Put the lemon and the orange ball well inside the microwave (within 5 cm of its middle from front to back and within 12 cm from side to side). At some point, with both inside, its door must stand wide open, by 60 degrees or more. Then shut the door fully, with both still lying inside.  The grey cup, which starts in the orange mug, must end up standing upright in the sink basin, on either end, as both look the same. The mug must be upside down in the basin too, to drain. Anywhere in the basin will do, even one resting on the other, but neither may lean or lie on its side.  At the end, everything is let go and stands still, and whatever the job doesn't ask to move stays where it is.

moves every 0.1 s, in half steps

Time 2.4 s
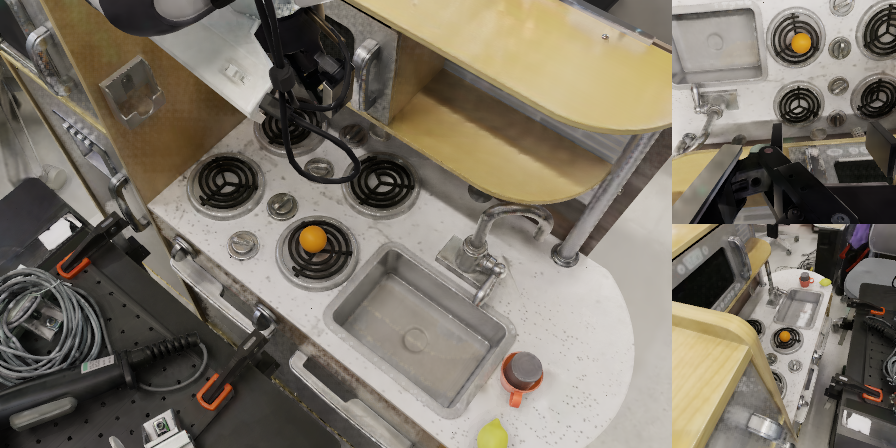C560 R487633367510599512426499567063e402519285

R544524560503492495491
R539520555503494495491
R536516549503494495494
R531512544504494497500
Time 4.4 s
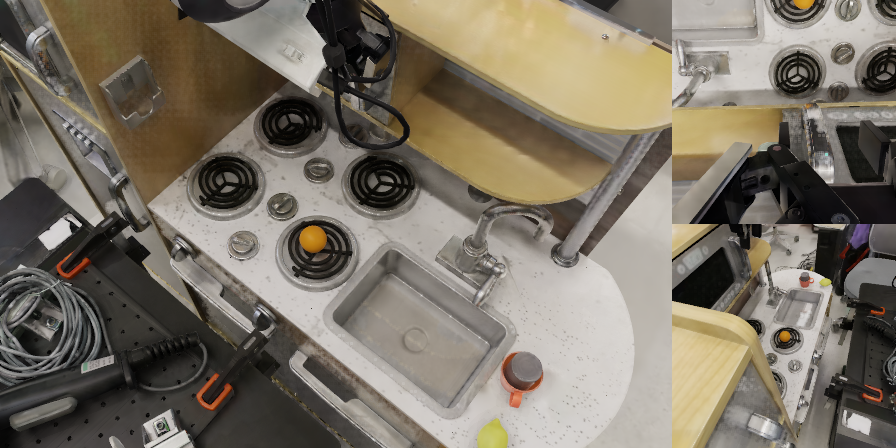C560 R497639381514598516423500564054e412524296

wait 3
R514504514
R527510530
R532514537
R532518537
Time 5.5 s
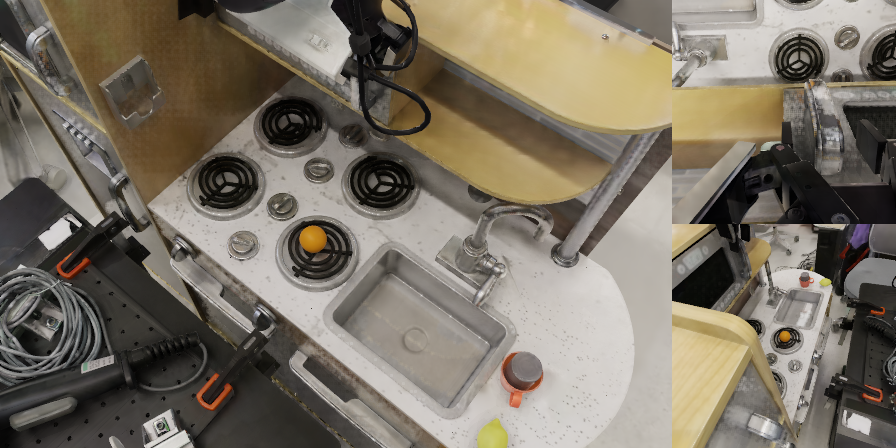C560 R503641387515597517423501564046e416528302

R498498500498500502460
R498500498496500503460
R495500497497500505467
R501500494496500503476
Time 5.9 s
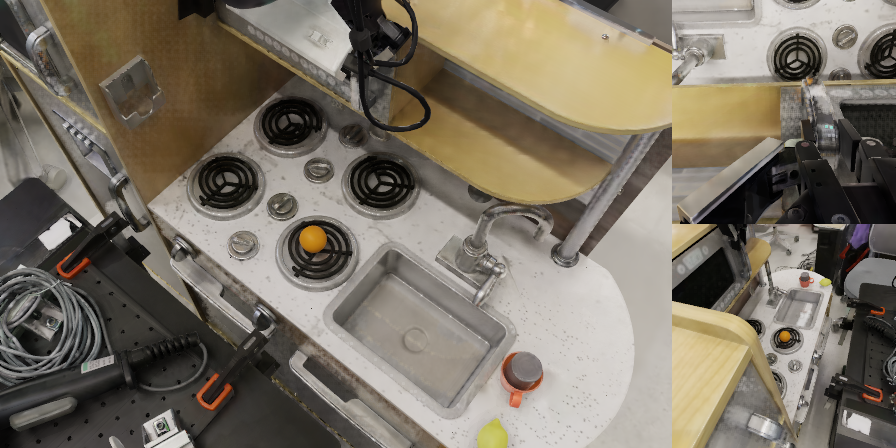C560 R502641388514598517423500564023e416528302

R501500494498500502476
R501500494498500502476
R501500494
R501500494
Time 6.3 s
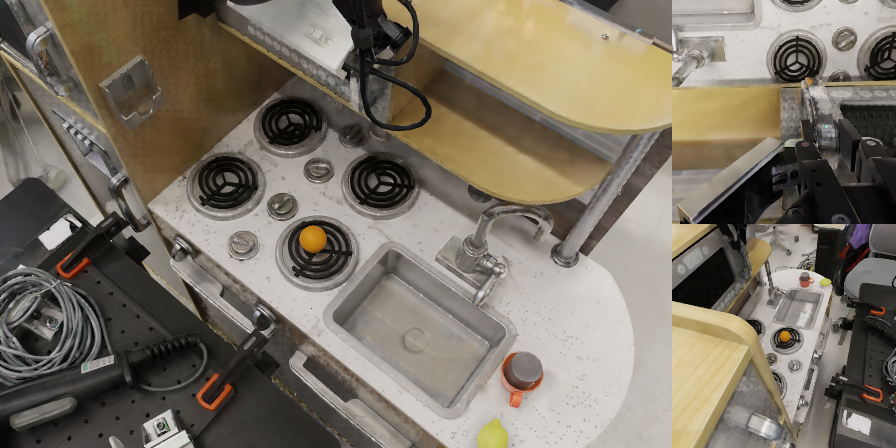C560 R502641388513598516423500564023e416528302

R501500494
R501500494
R478500475500512500490
R457500456500524500490
R443502444500532500490
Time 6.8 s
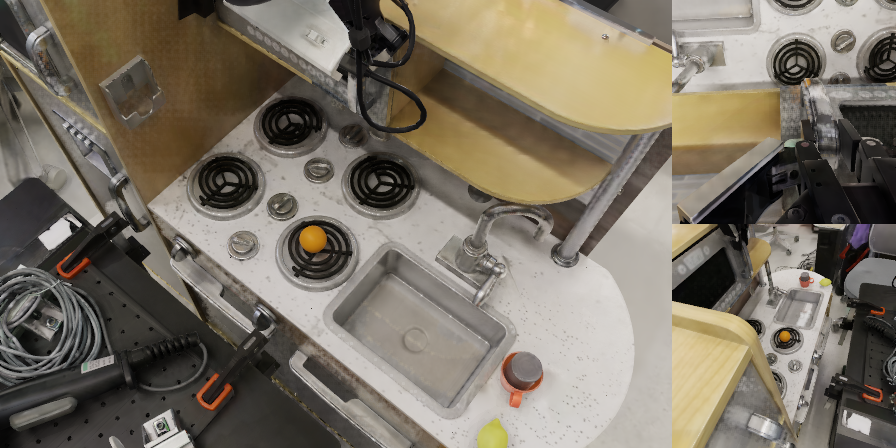C560 R501641386513598515425499567023e415527301

R423502433500542498490
R412500429499546496490
R412500433501544496490
R407500438503544493490
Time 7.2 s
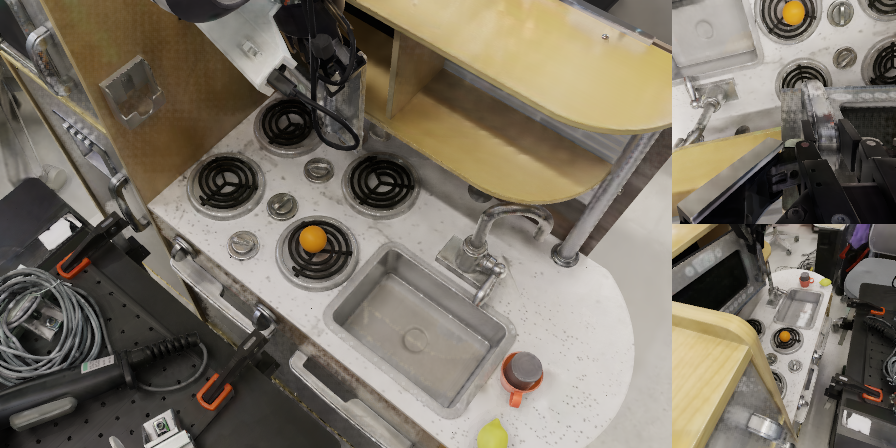C560 R491641379514598511439500580023e409523295

R402500441503544493490
R406500446503542493490
R401500451503542495490
R396500456505542495490
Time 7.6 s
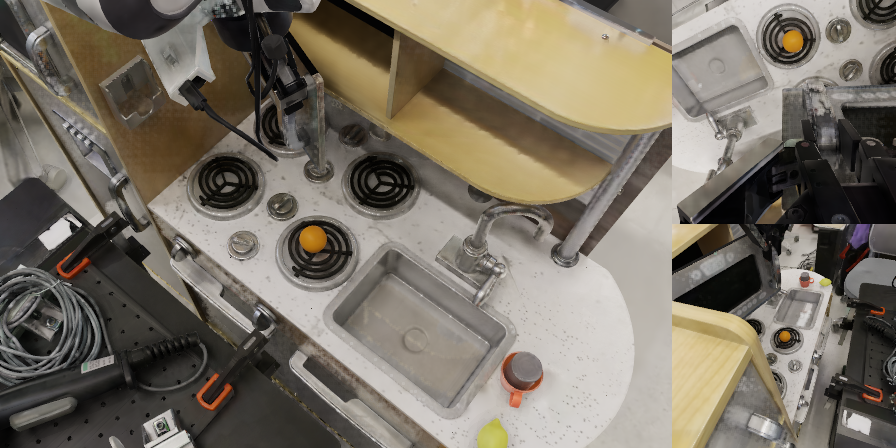C560 R480641373517598507456501590023e403519289

R401500461505540495490
R395500466505542495490
R388500469504544497490
R393500474504542497490
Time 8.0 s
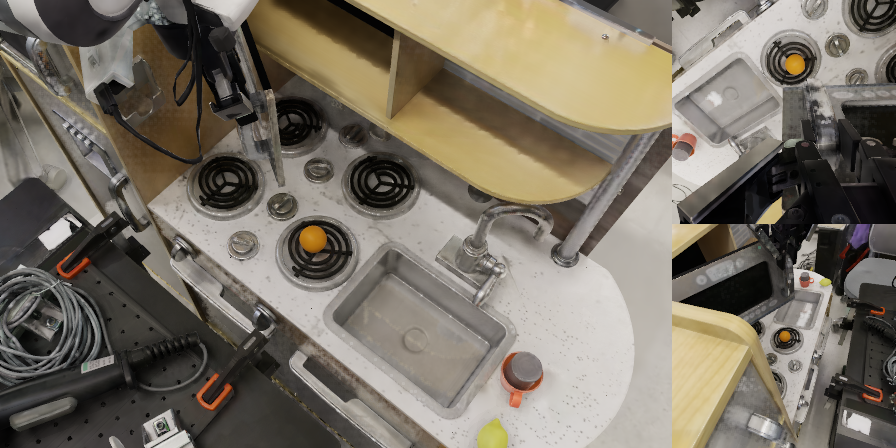C560 R468641369519598504474502596023e397517283

R390500481504542497490
R386500486504544497490
R395500490503540495490
R392500497503542495490
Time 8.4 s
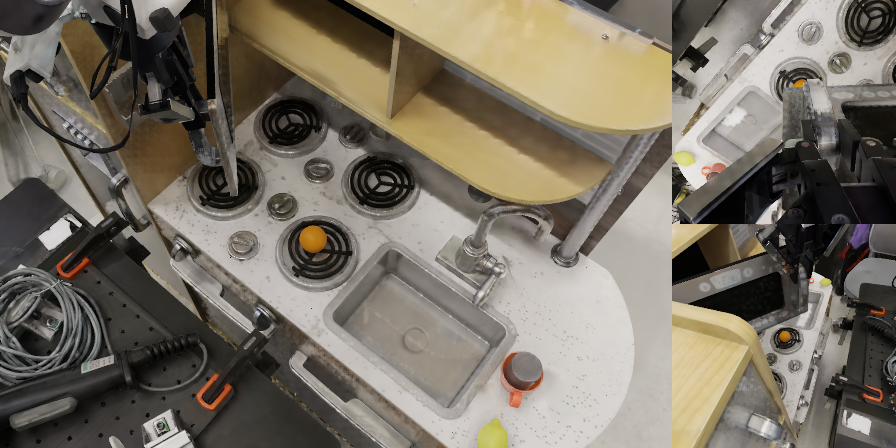C560 R454641367519598500493502600023e393517279

R391500503503542495490
R398500506503540495490
R397500512503540495490
R400500518503540495490
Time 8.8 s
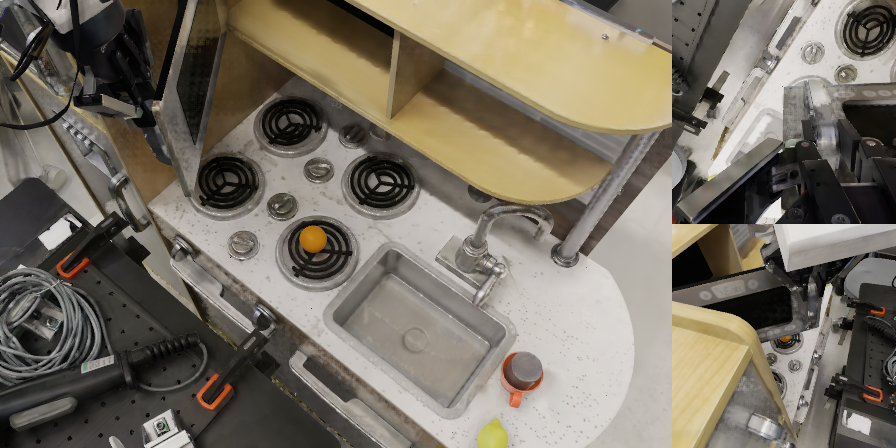C560 R441641369520598495512503599023e389516277

R404500519506538497490
R426500516506528497490
R436500516504526499490
R444500517504522499490
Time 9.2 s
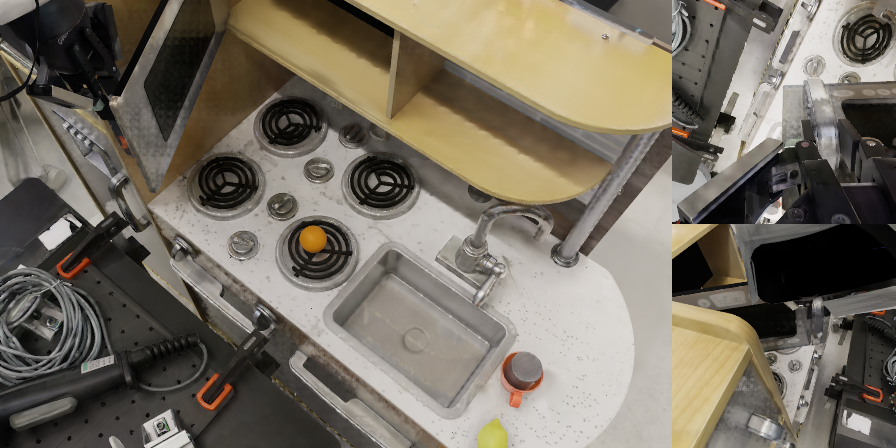C560 R432641371520598493525502597023e388516278

R446500517504522499490
R450500516502520500490
R456500515502518500490
R460500514502516500490
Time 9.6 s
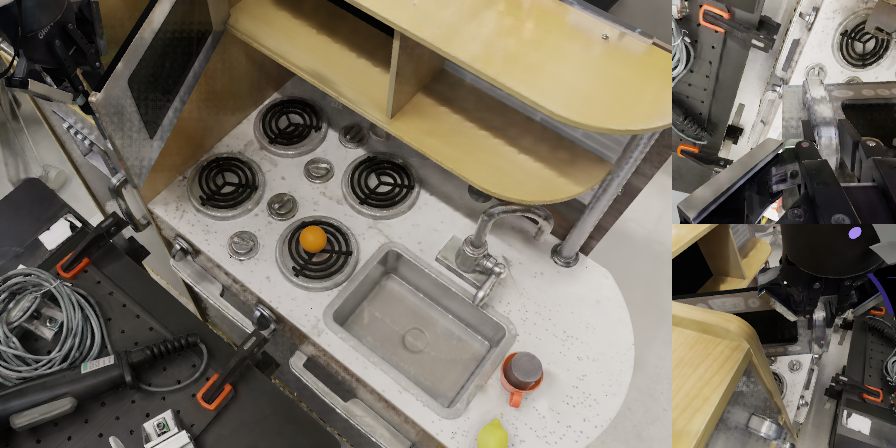C560 R428641372519598492532501595023e387516279

R462500514502516500490
R462500514502516500490
R462500514502516500490
R467500511502514500490
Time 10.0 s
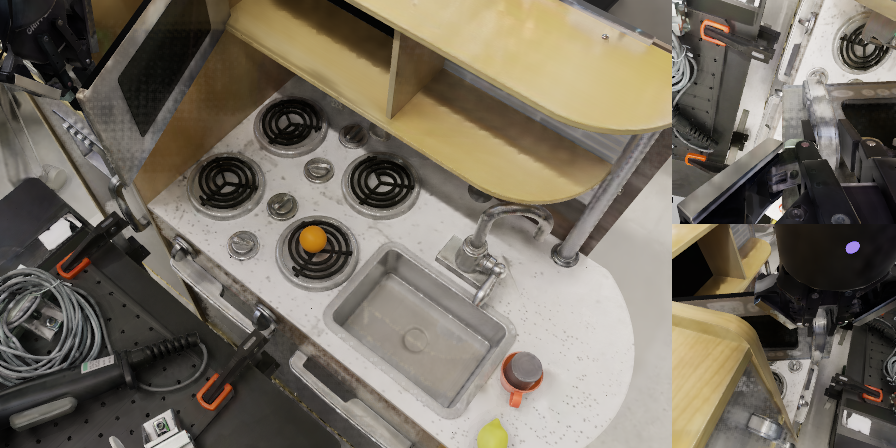C560 R425641374519598491536501593023e387516279

R473500508502510500490
R479500507502508500490
R481500505502508500490
R481500505502508500490
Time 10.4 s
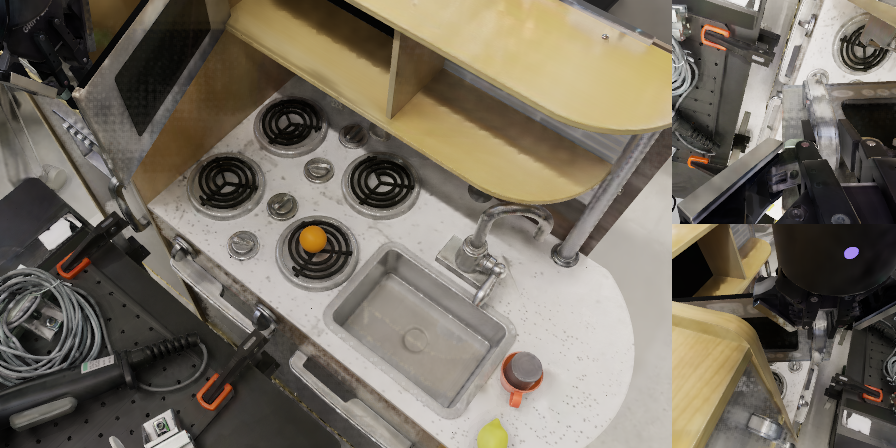C560 R424641374519598491538501593023e387516280

R481500505502508500490
R485500504502506500490
R488500502
R494500499
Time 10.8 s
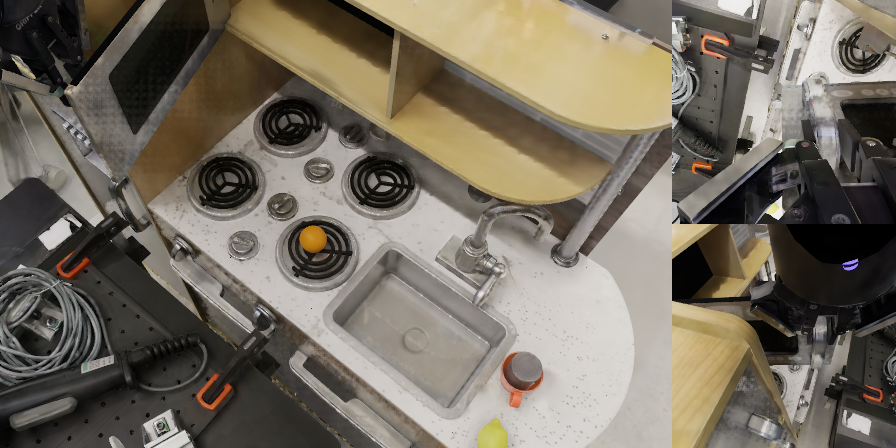C560 R422641375519598491540500591023e387517280

R496500499
hold
hold
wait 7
R499500496500498500526
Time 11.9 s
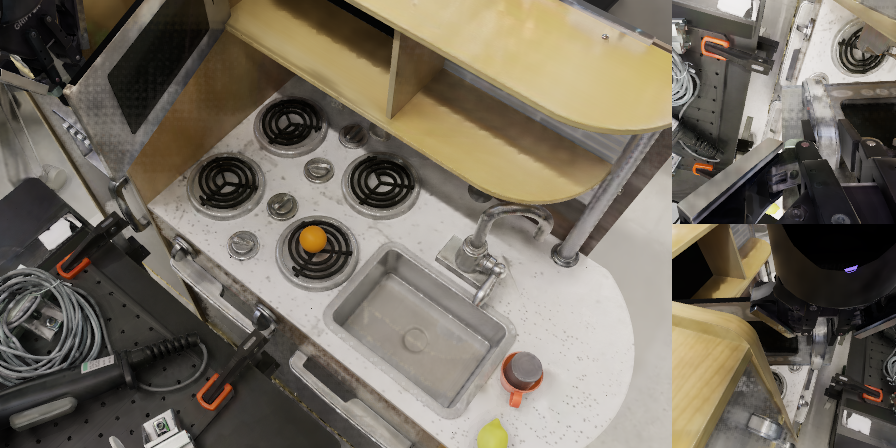C560 R422641375519598491541500591023e387517280

R499500496500498500526
R499500496500498500526
R502498498502498500518
R506498499502500500509
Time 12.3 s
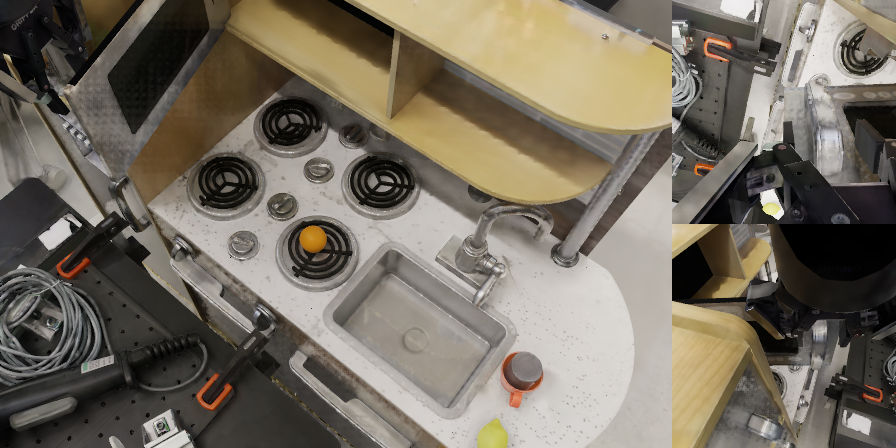C560 R421641375519598491540501591049e387517280

R506498499
R506498499
R506498499
R504498499
hold
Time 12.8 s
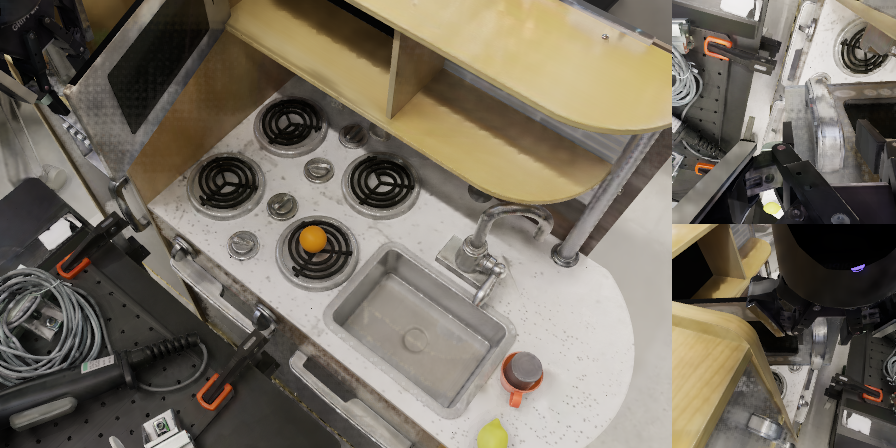C560 R421641375519598491541501591050e387516280

hold
hold
R499456504
R497408505
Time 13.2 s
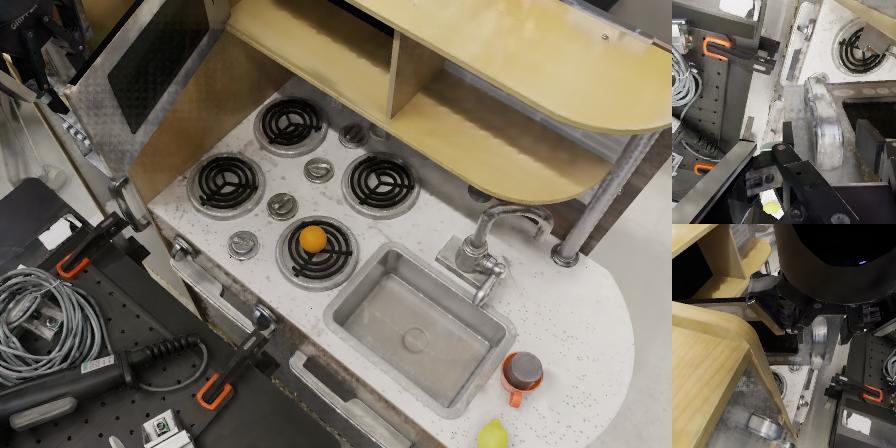C560 R421639375519598492541500591050e386516278

R500366502500496500500
R502338500
R528380485498490500500
R552432472496486501500
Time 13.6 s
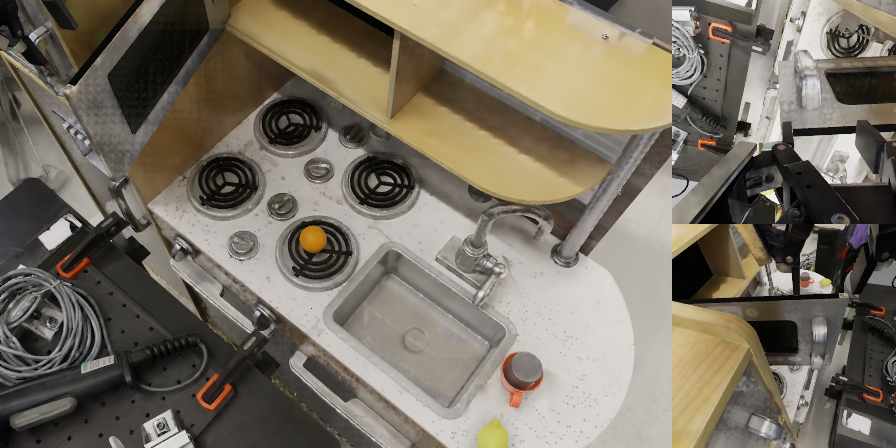C560 R423620374520598494539497592050e382516269

R575482462494482503500
R562506468492486503500
R567518465494486503500
R572522468496484501500
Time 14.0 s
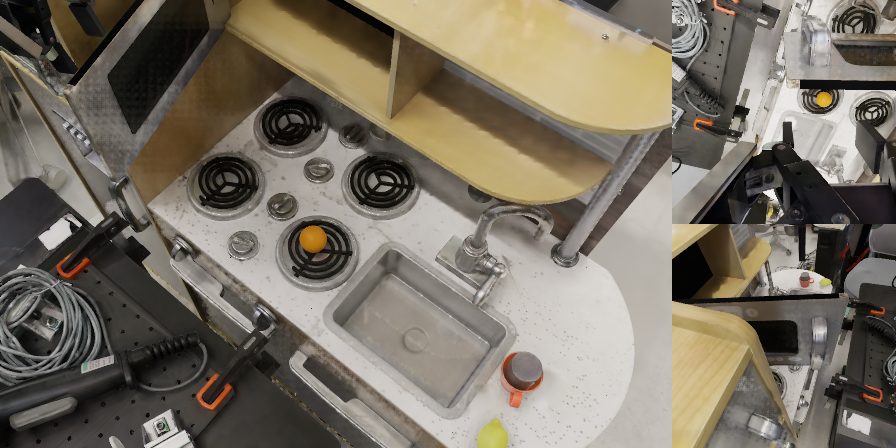C560 R433619369518598494534500594050e382516266

R583524465498480498500
R570518471497484496500
R571524473497482496500
R571530477497478496500
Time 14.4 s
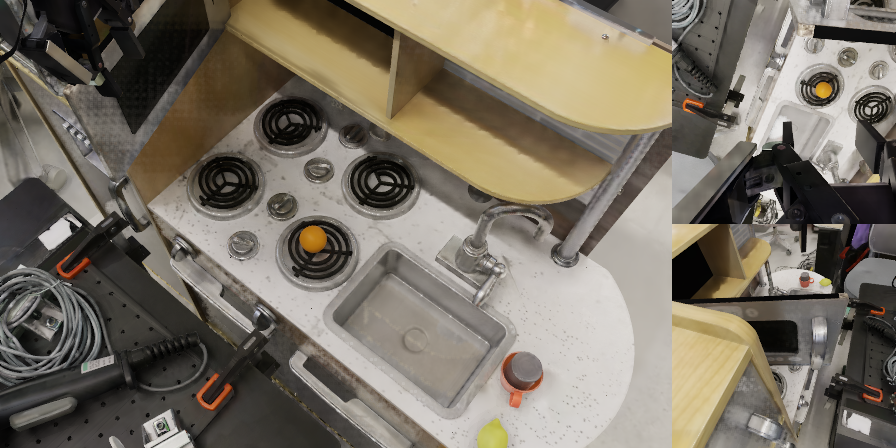C560 R443622365518598495527500596050e384516266

R581540475498474498500
R568534479498480498500
R567548485498478498500
R566560494495476497500
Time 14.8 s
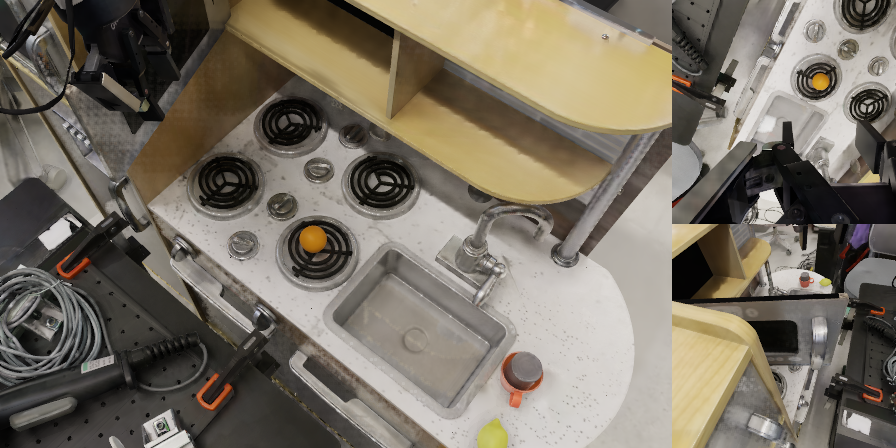C560 R452627361518598499517498598050e386516266

R570574497495472497500
R557564499496478499500
R555572503496476499506
R552578510496474499506
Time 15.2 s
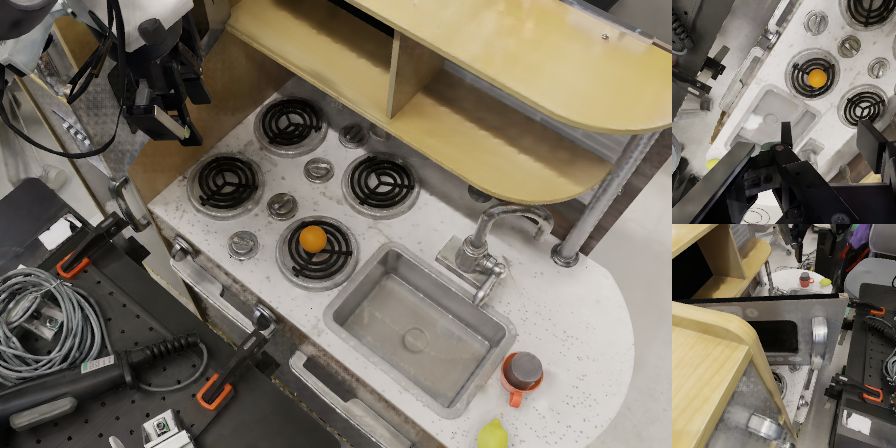C560 R459636360518598501507498600054e390516272

R555588514493472497500
R544574509493478497500
R543580514493476497500
R543584517494474499500
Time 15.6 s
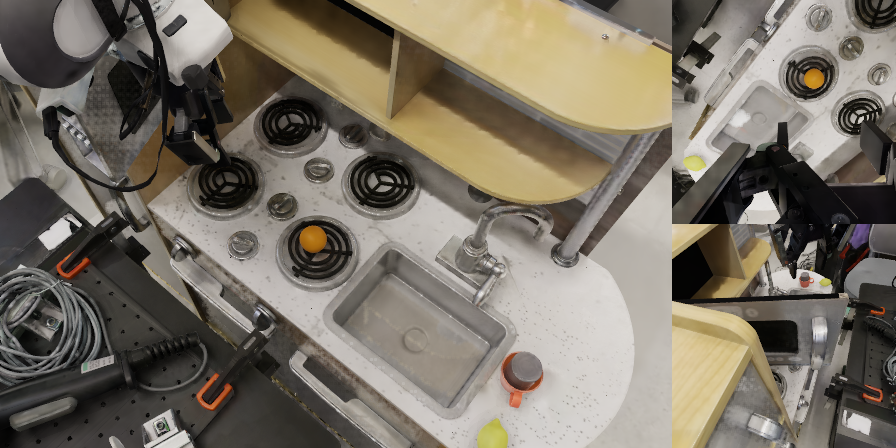C560 R464646361518598503496498600056e396517280

R546594521496472499500
R541578518496478499500
R544584519493478497506
R546586525493474497506
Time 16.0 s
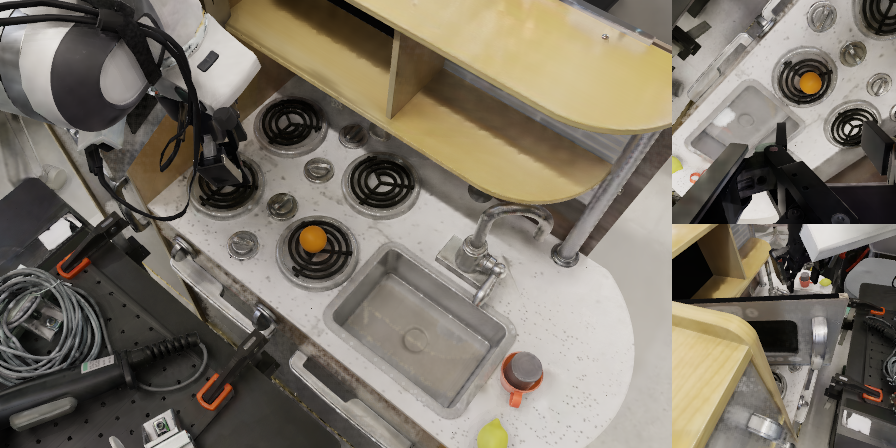C560 R467657363518598505486498599060e402519288

R551596528493472497500
R544580525494476499500
R546588525494476499500
R549592527495474497500
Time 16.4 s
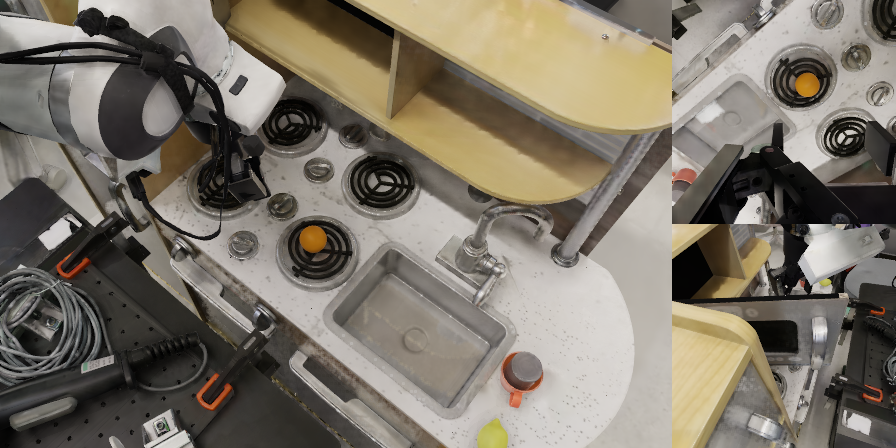C560 R471667365518598506476498597062e409523297

R549602529495472497500
R542586524496476499500
R542592524494476499506
R543596528496474499506
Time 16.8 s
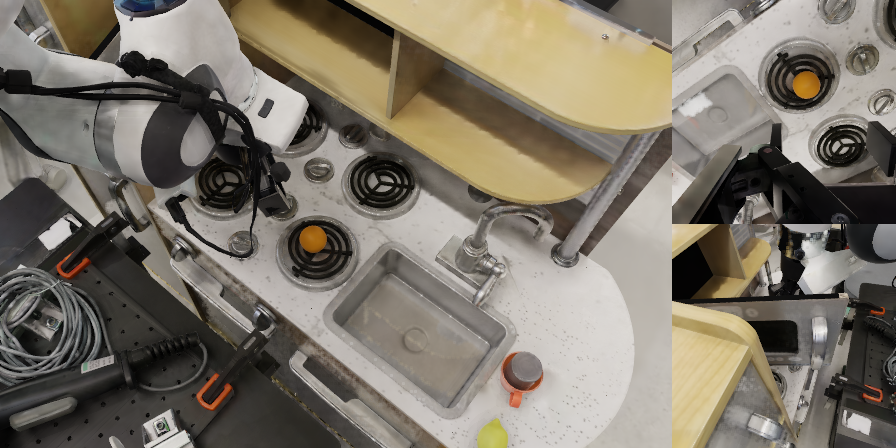C560 R476677367518598508467498594066e417529305

R543606532496472499500
R535590527496476499500
R533598527496476501500
R533602527496476501500
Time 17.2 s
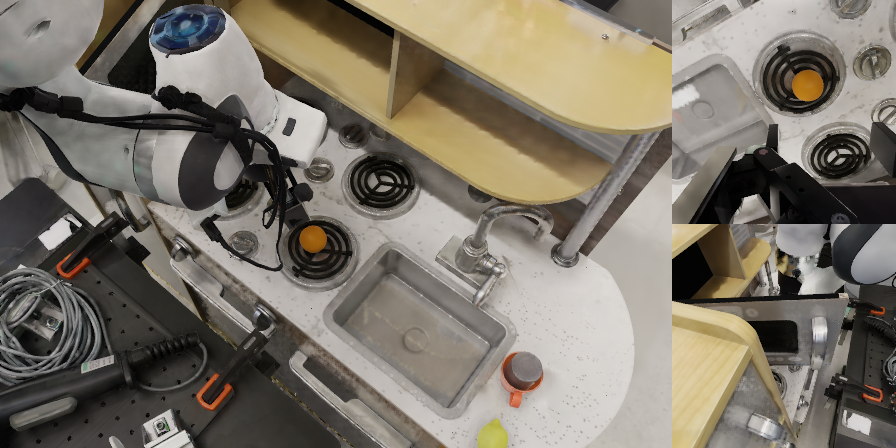C560 R480688368518598509458499591068e424537311

R533606527496476501500
R528596524498480500500
R522592523498484500500
R513584520498488500500
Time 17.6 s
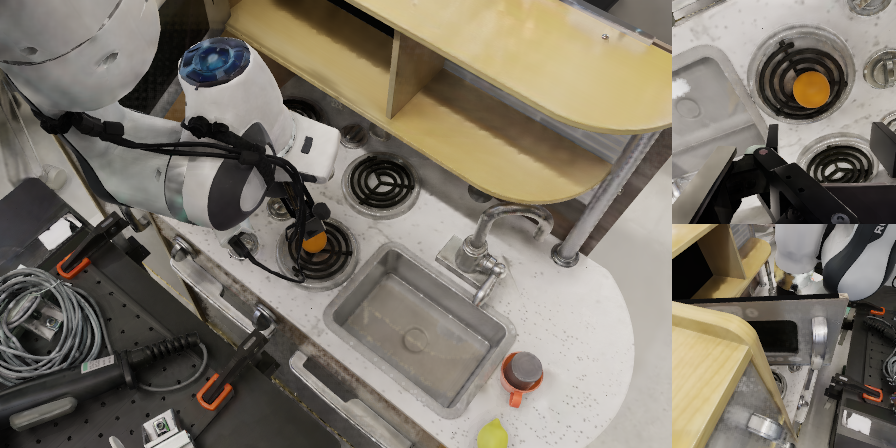C560 R483698370517598510452499587068e430545317

R509576517498490500500
R508568515496490501500
R508562511496490501500
R508554511496492499500
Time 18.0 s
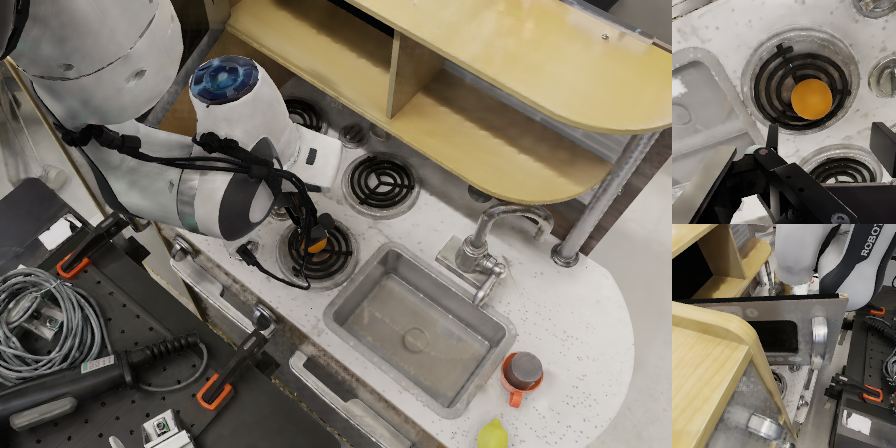C560 R484705371516598511450499587068e433550320

R507550509498492498500
R507548507498492498500
R505546507496492499500
R503546508496492499500
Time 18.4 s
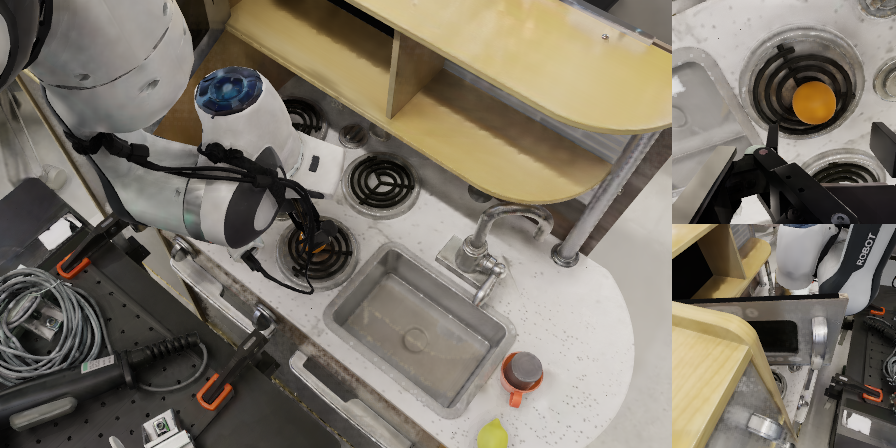C560 R484708371517598511450498586068e434553321

R503540508496492499500
R501536508496492499500
R501530506496494501500
R501528506496494501500
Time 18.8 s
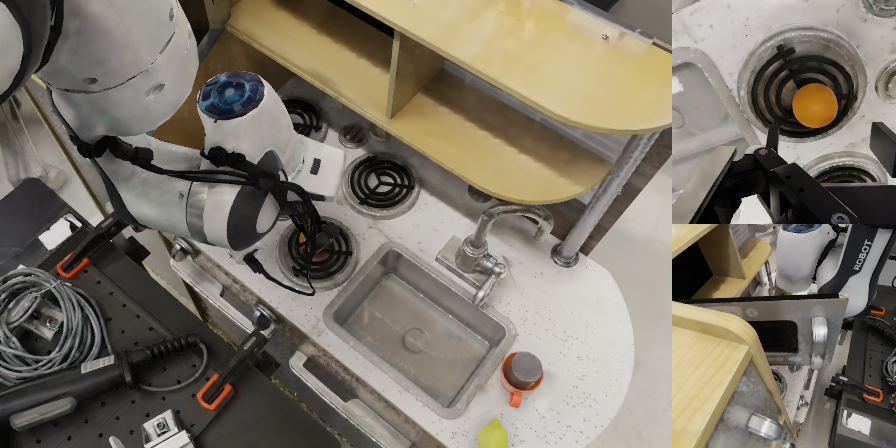C560 R485709372517598511449499586068e434554322

R501526506496494501500
R499526504496494501500
R498524502496494501500
R498518502
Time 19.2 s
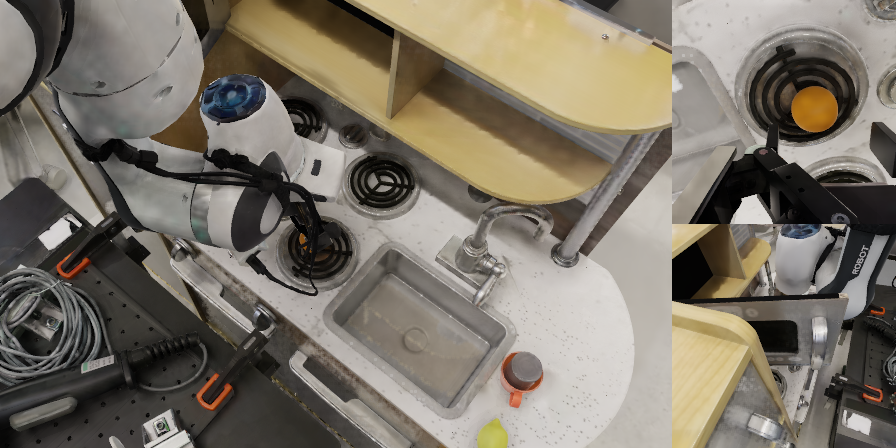C560 R484712372516598511447499585068e435556323

R500510502
hold
hold
R498494498
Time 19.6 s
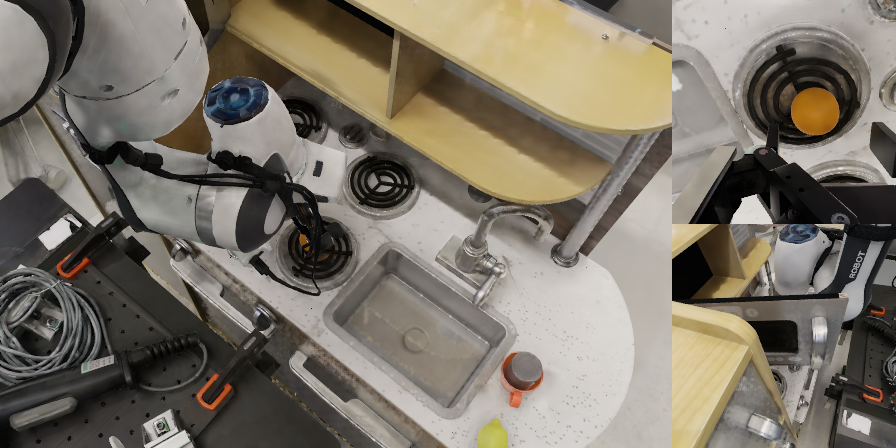C560 R485713373516598511447500584068e436557324

R497496496
R495496497
R496494499
R496494499
R498494498
R498494498
R500494498
R504524499
R508556499
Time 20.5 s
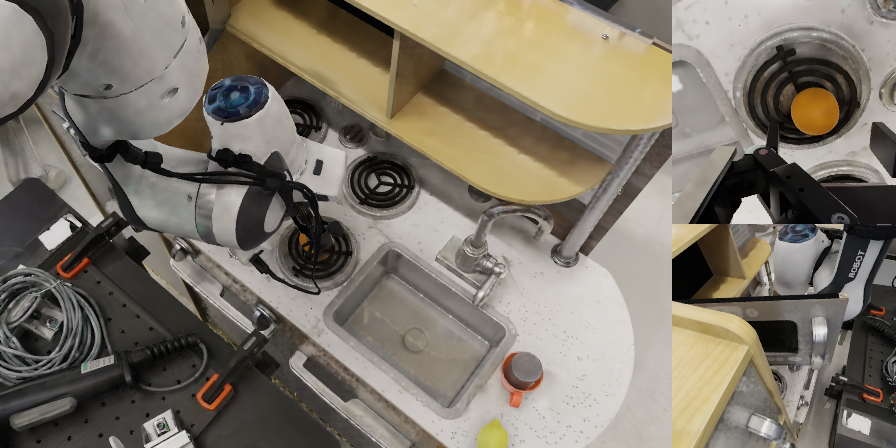C560 R485713372516598510446500584068e436558324

R508568501
R513574504
R518570509
R520554511
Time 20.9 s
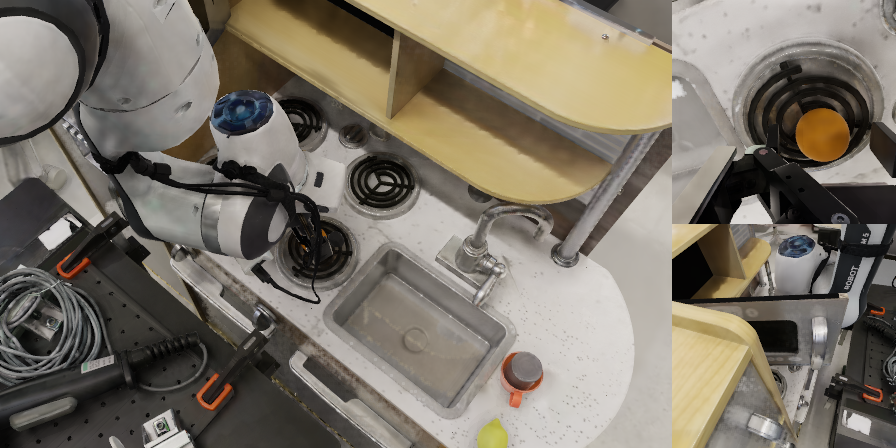C560 R484720371515599508446501584068e437563326

R518540513506502497500
R516530512506502497500
R516522510506502497500
R513520508506502497460
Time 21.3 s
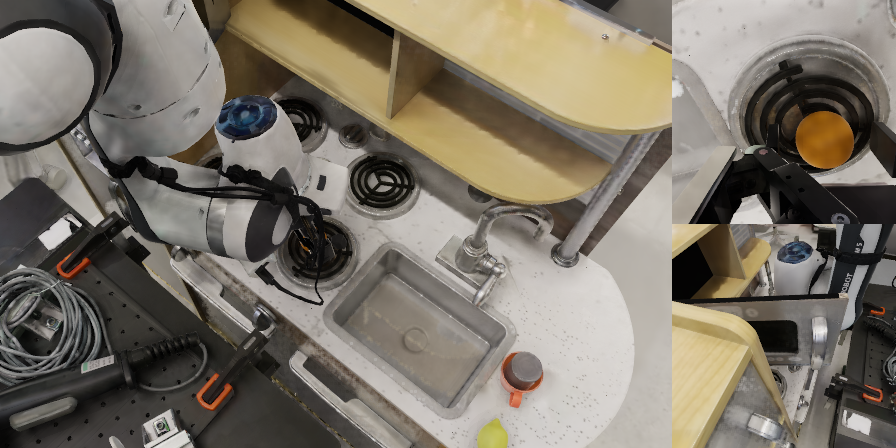C560 R485723372515599508446501584066e438565327

R511518506506502497460
R511518506506502497460
R509518505504502497460
R507514503502502498460
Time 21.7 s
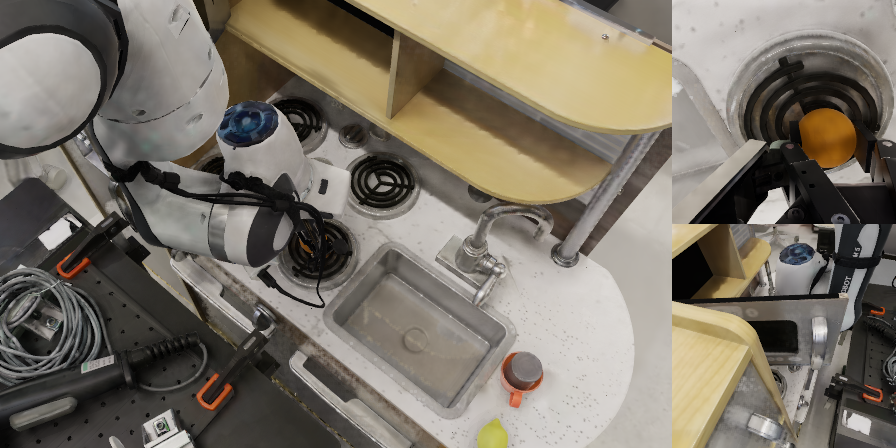C560 R486724372516598510447500585040e439567327

R505510503500500498460
R505510503500500498460
R505510503500500500460
R505510503
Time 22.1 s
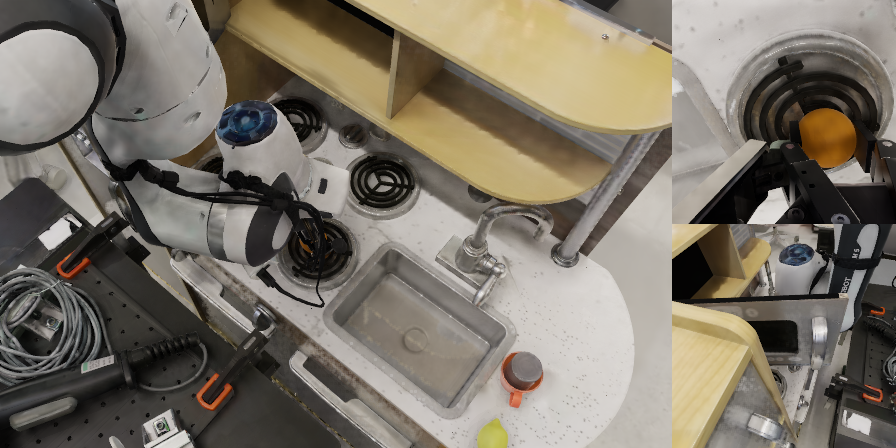C560 R486724373516598510447500585040e438566327

R505510503
R505510503
R505510503
R500464502
R496418501502500500490
R491374509507496495490
R480336513513492494490
R472362500510492496490
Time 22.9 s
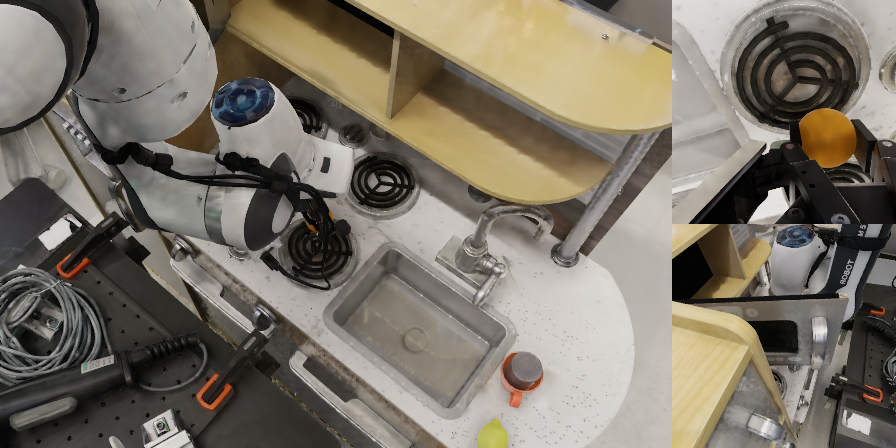C560 R489712377519597515446498584040e436559325

R458360503513488494490
R451360512519482491490
R445348523526478488490
R446338527528476485490
